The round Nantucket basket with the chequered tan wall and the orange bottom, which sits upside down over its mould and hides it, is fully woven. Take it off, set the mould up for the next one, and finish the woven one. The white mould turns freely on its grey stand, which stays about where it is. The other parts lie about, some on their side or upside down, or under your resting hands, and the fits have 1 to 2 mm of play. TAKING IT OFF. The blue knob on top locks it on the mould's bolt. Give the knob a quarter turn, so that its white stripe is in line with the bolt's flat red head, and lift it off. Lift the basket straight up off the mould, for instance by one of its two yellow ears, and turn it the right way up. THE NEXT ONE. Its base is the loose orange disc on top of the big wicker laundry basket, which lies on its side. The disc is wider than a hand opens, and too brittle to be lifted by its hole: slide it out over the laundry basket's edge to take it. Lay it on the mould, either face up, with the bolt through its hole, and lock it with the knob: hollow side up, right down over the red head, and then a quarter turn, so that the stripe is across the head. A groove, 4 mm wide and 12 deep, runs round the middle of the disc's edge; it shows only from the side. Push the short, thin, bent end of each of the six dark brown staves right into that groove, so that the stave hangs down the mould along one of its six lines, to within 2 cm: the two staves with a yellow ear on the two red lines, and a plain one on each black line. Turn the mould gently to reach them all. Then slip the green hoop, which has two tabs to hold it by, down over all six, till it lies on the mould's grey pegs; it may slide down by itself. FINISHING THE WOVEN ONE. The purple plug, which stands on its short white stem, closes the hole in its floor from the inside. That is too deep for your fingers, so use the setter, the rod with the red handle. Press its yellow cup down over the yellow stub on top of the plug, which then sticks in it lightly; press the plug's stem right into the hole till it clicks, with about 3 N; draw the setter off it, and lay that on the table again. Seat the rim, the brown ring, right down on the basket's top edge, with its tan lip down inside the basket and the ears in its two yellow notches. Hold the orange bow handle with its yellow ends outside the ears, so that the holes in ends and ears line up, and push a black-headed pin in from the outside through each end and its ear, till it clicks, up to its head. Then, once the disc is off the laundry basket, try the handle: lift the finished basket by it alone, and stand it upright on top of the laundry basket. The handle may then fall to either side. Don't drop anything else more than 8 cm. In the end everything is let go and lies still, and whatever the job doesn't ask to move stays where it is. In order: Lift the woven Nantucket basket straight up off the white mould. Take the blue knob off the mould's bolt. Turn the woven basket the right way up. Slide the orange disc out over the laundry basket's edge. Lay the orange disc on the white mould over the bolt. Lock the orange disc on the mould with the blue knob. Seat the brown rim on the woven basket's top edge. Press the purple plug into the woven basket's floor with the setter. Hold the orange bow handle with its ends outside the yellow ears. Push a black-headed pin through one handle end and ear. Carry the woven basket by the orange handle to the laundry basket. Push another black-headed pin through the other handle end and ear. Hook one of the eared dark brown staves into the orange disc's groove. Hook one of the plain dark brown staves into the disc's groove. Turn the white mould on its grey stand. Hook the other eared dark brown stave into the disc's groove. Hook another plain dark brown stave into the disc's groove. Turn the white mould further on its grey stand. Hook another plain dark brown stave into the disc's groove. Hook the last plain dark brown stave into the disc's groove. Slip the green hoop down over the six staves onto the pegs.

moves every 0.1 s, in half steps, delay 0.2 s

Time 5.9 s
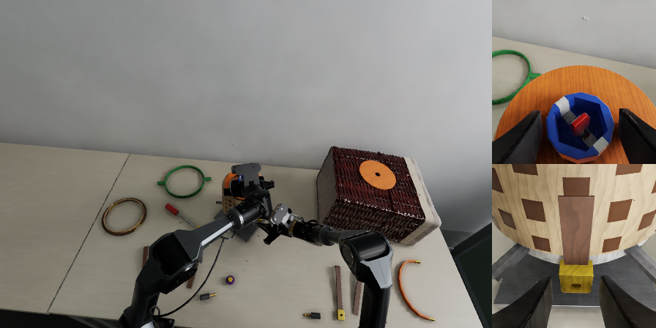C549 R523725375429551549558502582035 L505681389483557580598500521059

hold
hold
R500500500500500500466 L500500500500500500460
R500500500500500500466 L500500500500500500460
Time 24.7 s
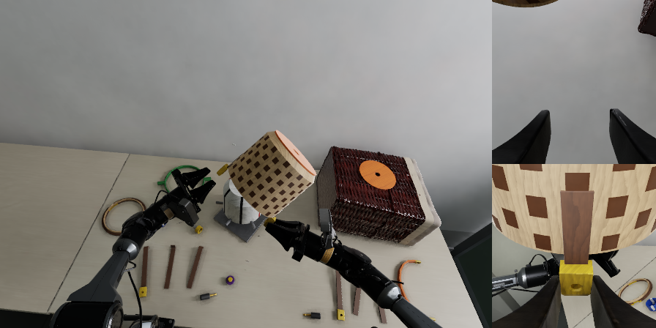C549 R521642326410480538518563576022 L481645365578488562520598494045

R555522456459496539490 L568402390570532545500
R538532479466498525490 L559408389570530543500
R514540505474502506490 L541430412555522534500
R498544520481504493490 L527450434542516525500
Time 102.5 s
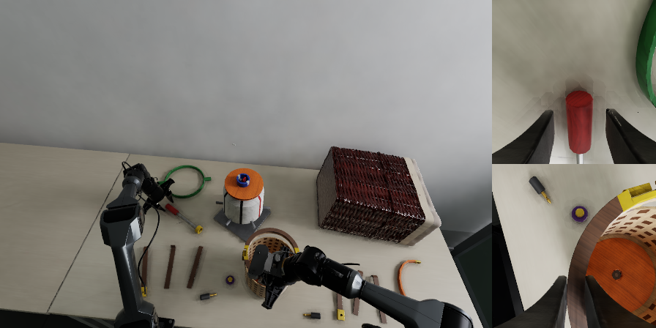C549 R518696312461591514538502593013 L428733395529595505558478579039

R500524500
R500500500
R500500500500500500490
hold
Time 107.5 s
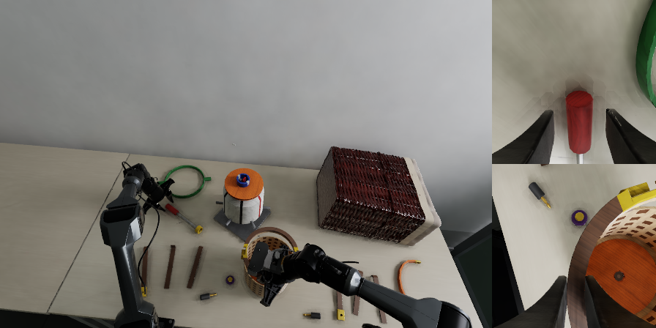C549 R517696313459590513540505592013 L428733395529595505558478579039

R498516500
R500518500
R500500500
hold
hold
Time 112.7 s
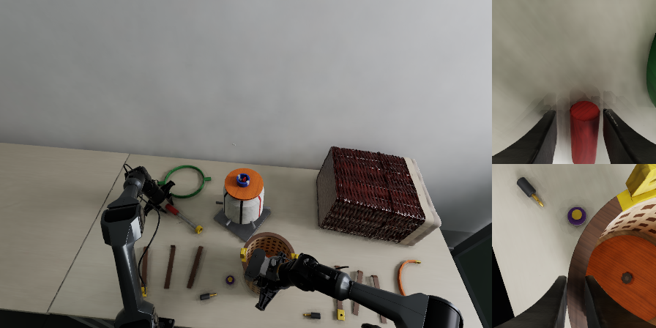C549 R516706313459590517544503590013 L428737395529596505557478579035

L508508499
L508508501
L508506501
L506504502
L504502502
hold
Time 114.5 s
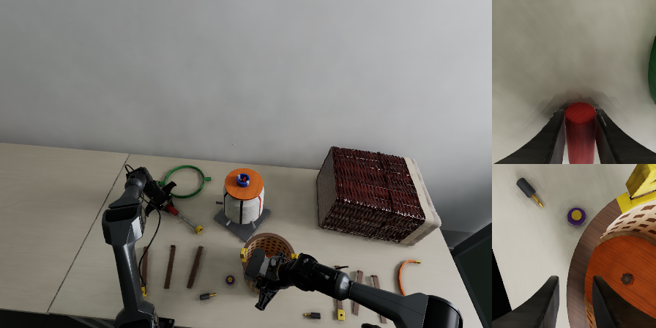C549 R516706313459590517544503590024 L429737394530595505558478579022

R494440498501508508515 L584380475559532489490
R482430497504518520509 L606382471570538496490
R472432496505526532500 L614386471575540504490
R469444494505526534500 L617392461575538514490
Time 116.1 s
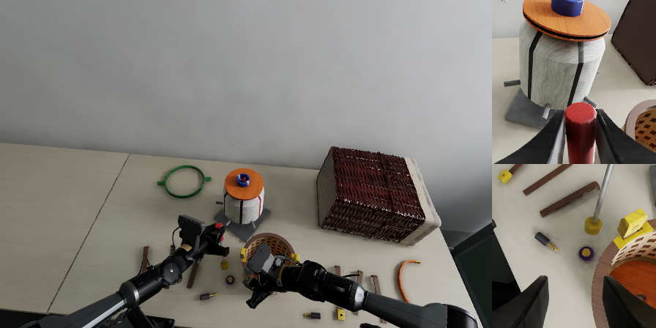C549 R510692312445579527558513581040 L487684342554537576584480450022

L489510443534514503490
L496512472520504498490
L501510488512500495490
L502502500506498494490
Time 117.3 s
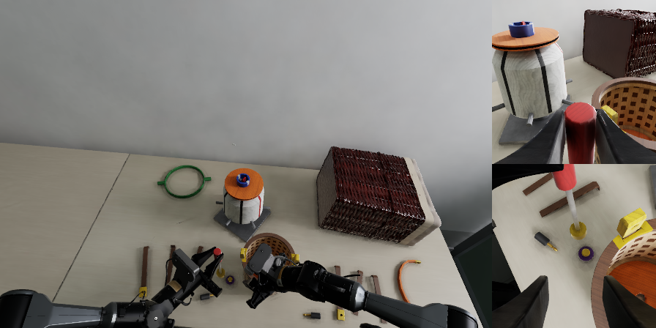C549 R510692312445579528558513581040 L487685326565517574575500434022

hold
L504502500
L510502499498500502490
L520506496
L531508491
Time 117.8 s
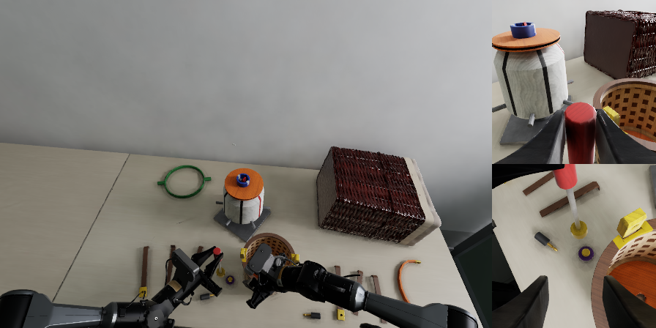C549 R510692312445579528558513581040 L486685326564517575576500435022

L526502494
L524498496
L524498496496498498490
L526498496
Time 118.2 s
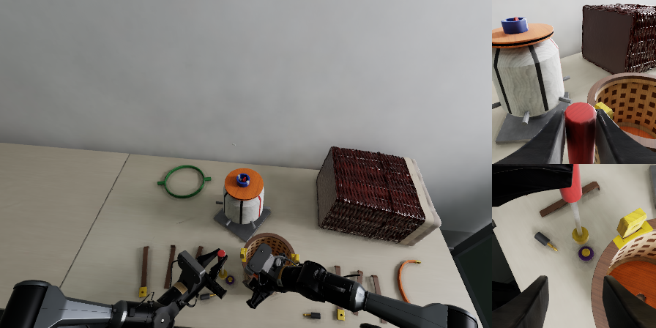C549 R510692312445579528558513581040 L490688325564519575576502435022

L522498496
L518502497
L518504497
L516502497
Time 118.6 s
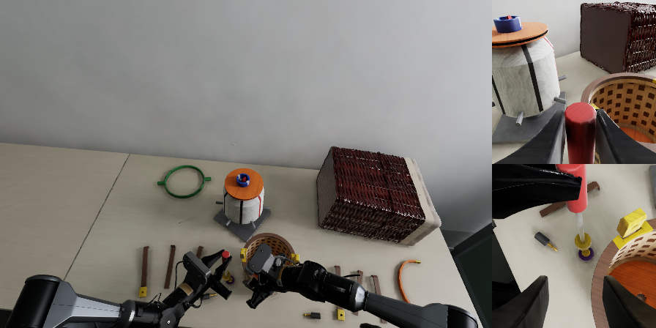C549 R510692312445579528558513581040 L493688325564520575576502435022

L514500497
L512498497
L510496497
L508494495
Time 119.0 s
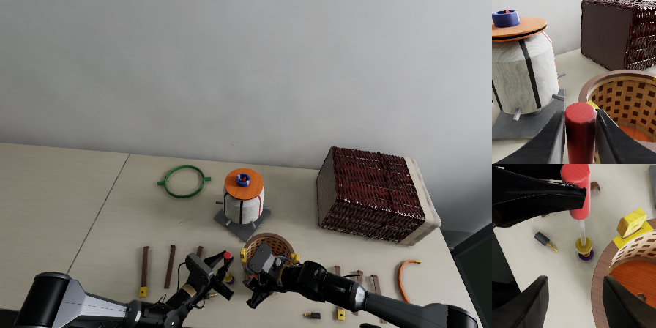C549 R510692312445579528558513581040 L494690325563520575577501436022

L508494495
L506494498
L504496500
L504498500
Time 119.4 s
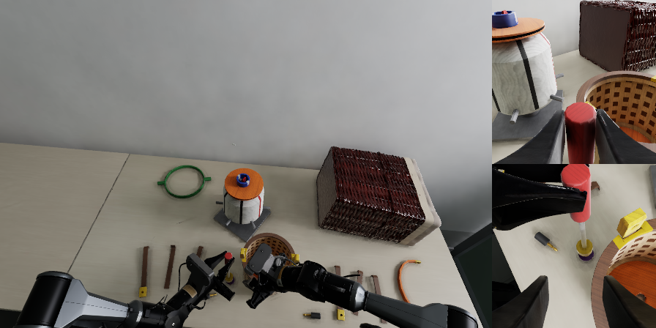C549 R510692312445579528558513581040 L495690325563520575576501435022

hold
hold
hold
hold
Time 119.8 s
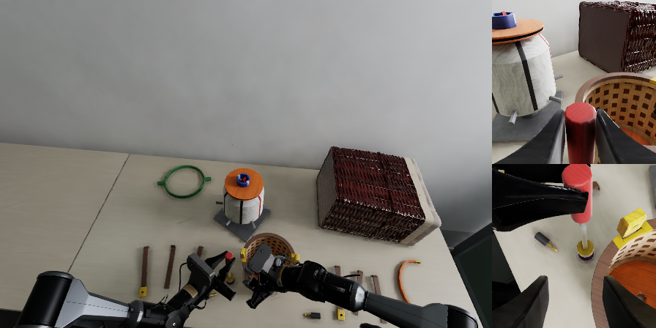C549 R510692312445579528558513581040 L495689325563520575576501435022

L500502500
L500504500
L500510500
L498514500
L498514500
L496518498
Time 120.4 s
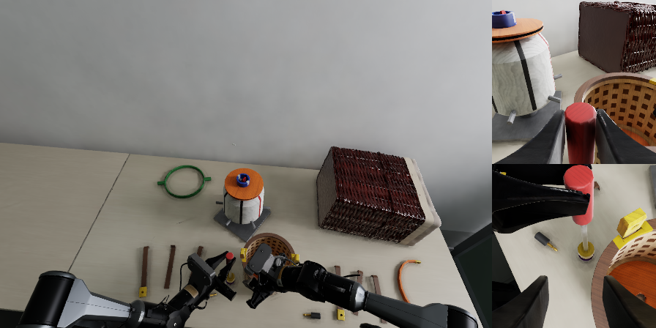C549 R510692312445579528558513581040 L496690325563519575576500436022

L494520498
L494518500
L494520500
L494522500
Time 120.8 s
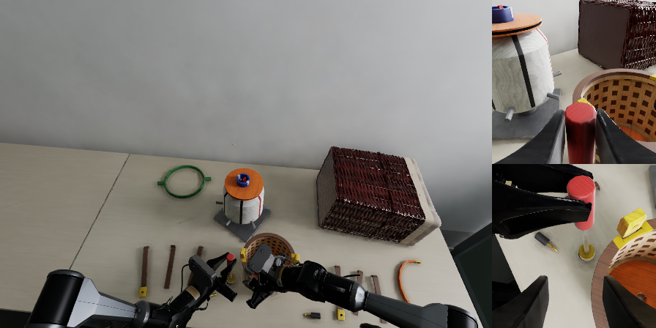C549 R510692312445579528558513581040 L496692325563520575576500436022

L492520501
L492516501
L492516501
L492516499
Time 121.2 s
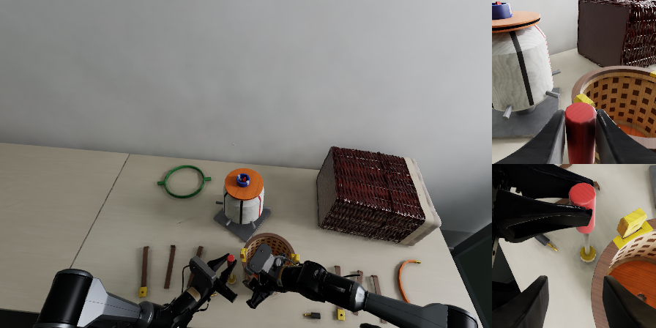C549 R510692312445579528558513581040 L496694325563519575576500435022

L492514499
L492514499498502506490
L492516499498502506490
L492516499498502506490
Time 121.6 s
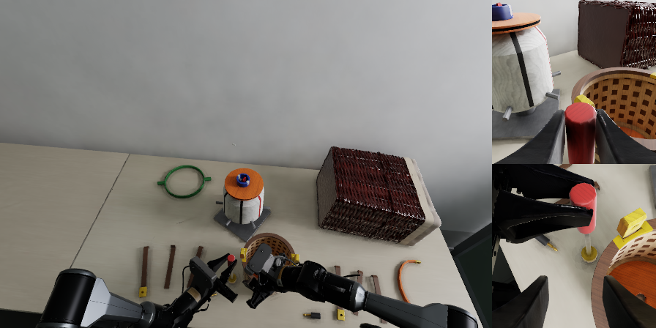C549 R510692312445579528558513581040 L496694325563518575576500436022

L492514499
L492514501
L500500500500500500490
L500500500
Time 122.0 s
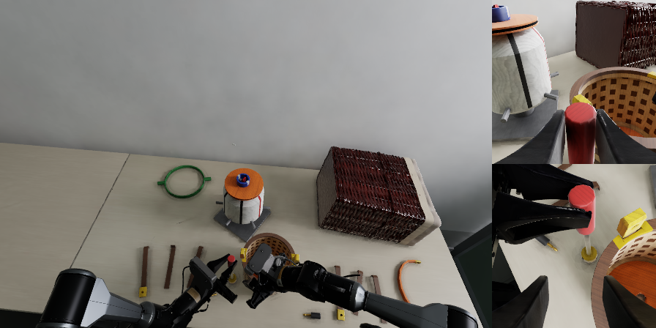C549 R510692312445579528558513581040 L497694324564517574575501434022

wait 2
R516502501500502496500 L500496500
R532504501500504494500 L500490500
R572514502497512486500 L498474500
R607524504494520480500 L498456502
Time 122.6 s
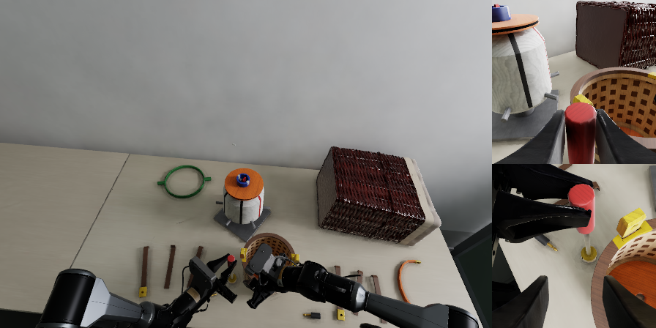C549 R510692312444578528558512581040 L496694324565517574575501434022

R635534501490530475500 L492428503502496498490
R648542498488534473500 L490402503504496496490
R646546494488536475500 L484382501504496496490
R638546491488536477500 L482376497
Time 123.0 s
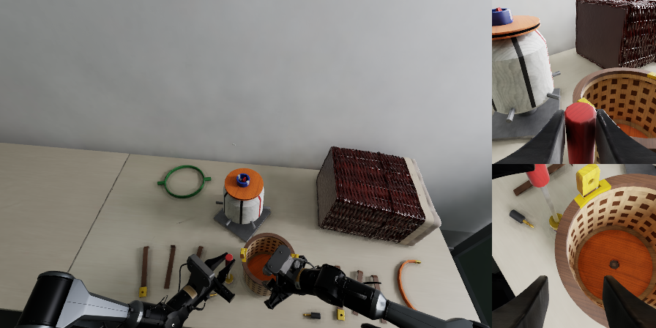C549 R527695312455583532567509574040 L495689324564520574575501434022

R606538490491530483500 L484386501506500504490
R577530490493524487500 L487396509511498507490
R546518494495514490500 L500414526517494517490
R524510498496508494500 L511422543522490520490
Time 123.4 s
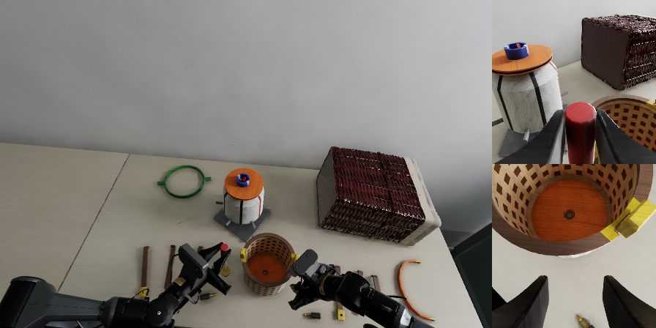C549 R547701311469589534580504560040 L492673324563520575576503435022

R512506499496504496500 L526426552524490518490
R510504499 L542430553524492518490
R508504497 L554432548519496511490
R508504495 L562428543516500503490
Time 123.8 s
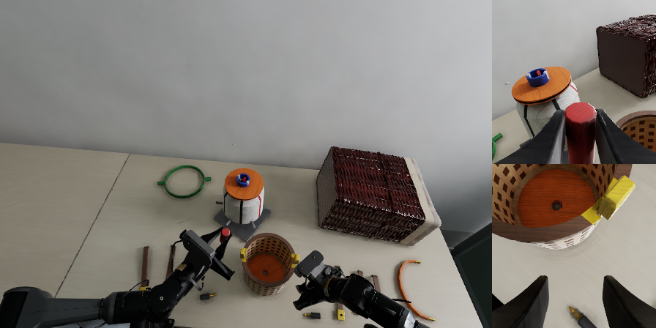C549 R550702311472590535582503557040 L493662331556519581579519441022

R504504496 L571430534512502495490
L576434526509504489490
L579440512503506484490
L582446501496506478490
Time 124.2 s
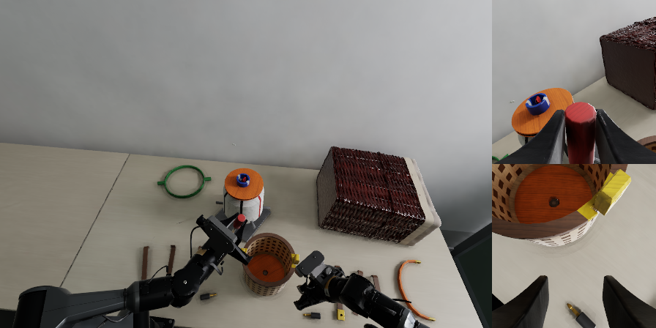C549 R551702311474590534583503556040 L504656338555517582578526443022

L581458484486508477490
L580468470480510476490
L565494459478510478490
L551514458476508480490
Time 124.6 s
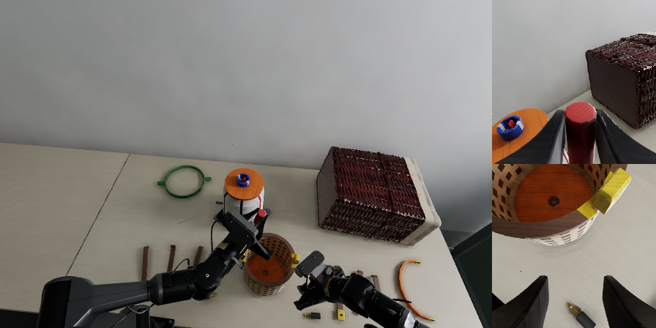C549 R551702311474590534583503556040 L517652338559517579577518439022

L532542469483504483490
L521566482489502487490
L509586491495500490490
L506588498501498492490
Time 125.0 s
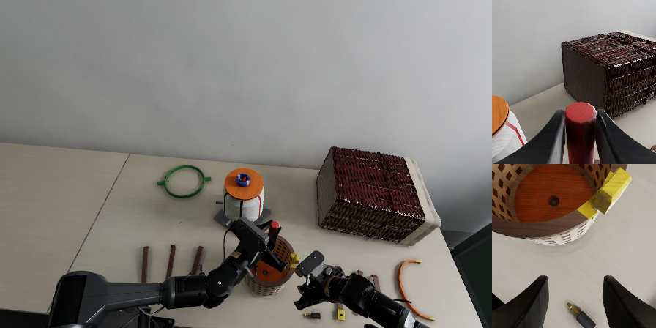C549 R551702311474590534583503556040 L525659332564522574575504434022

L506578500505498492490
L506566502505500492490
L506548500505500490490
L506534500505500490490
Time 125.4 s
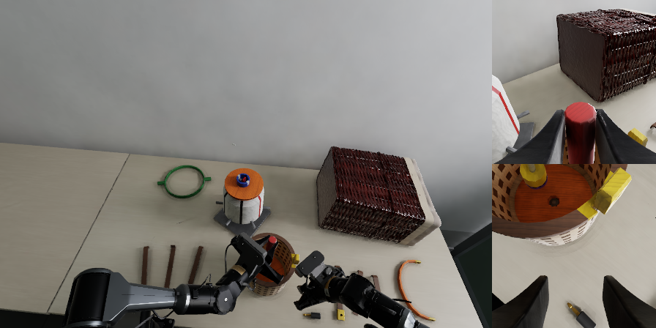C549 R551702311474590534583503556040 L525678331563525573575502434022

L506514502507498489490
L508500501507500489490
L508486501507500491490
L508478501507500491490
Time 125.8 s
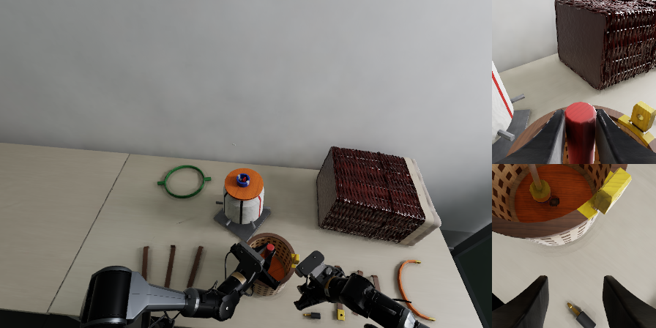C549 R551702311474590534583503556040 L525689331564525573575502434022

L506476504507498491490
L506476504507498491490
L506476504506498494490
L506474502506500494490
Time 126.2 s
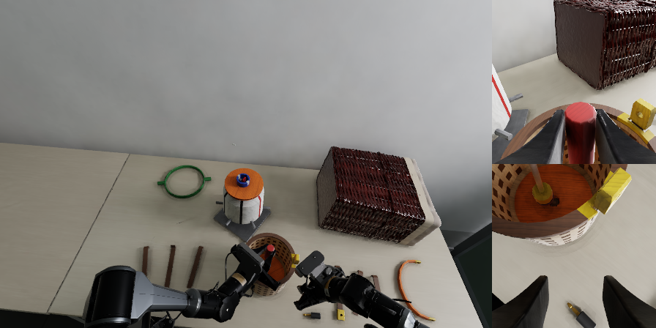C549 R551702311474590534583503556040 L525690331564524573575501434022

L506478502506500494490
L506480502504500494490
L504482502
L504490500
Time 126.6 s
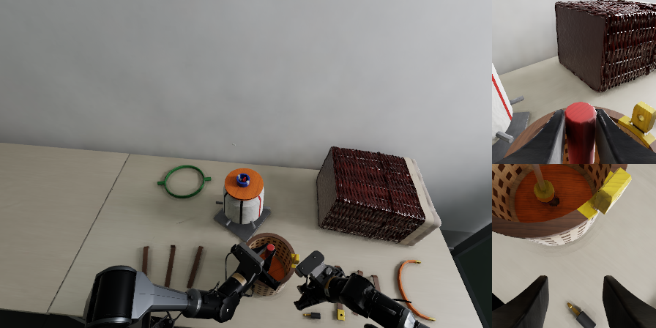C549 R551702311474590534583503556040 L525688331564522574575502434022

L502494500
L500496500
hold
hold
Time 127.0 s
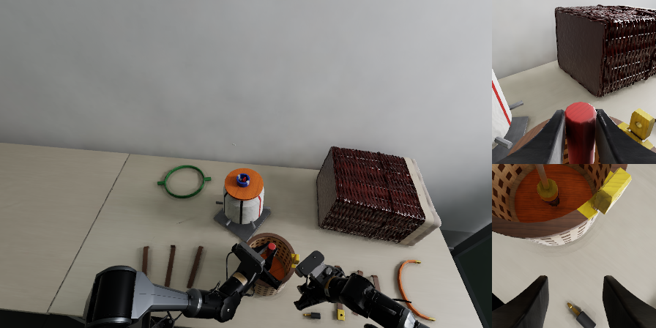C549 R551702311474590534583503556040 L526687331564521574575501434022

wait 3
L500504500
L500506500
L502512500
L502516502
